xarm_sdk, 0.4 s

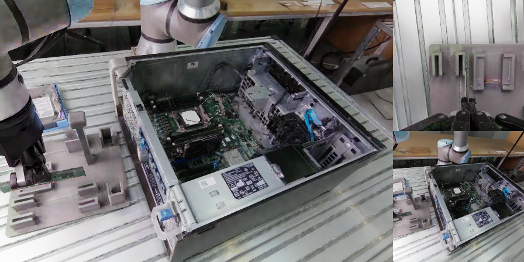R 437 -366 89, 0 1 -100, -100 8 0, 2. Camera 723 -266 494, -55 38 -74, 42 89 16
arm.set_servo_cartesian([436.5, -365.8, 88.8, 179.9, 0.4, -94.4])
arm.set_gripper_position(22)

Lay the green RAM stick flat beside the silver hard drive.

arm.set_servo_cartesian([311.3, -411.9, 115.5, 186.6, 0.2, -94.0])
arm.set_gripper_position(0)
